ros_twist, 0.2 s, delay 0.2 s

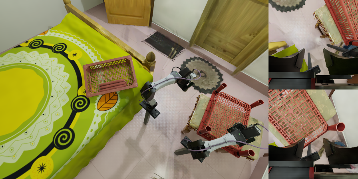R 219 -372 222, 62 -33 -72, -39 -92 9, 72. L 287 137 220, 56 -36 -75, -37 -91 16, 72. Camera -429 23 1220, 34 35 -87, 72 -70 0

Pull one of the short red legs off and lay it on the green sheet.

right_twist: {linear: {x: -0.101, y: -0.099, z: -0.108}, angular: {x: -0.28, y: -0.59, z: -0.70}}
right_gripper: {position: 0.072}
left_twist: {linear: {x: -0.091, y: -0.213, z: -0.073}, angular: {x: -0.35, y: -0.47, z: -0.54}}
left_gripper: {position: 0.072}
